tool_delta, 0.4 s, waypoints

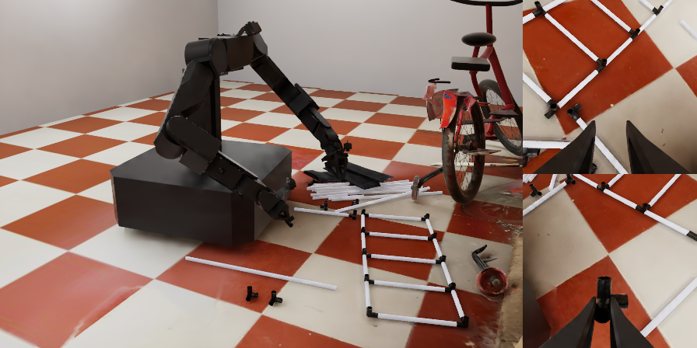R 83 688 1465, 55 72 42, 46 15 -87, 14. L 329 682 1854, 22 73 -65, -85 -19 -49, 31. Base. Camera 878, 0 34 94, 100 0 0

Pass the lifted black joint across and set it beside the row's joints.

R407529449473478529486 L460439489524490483501 B500500500
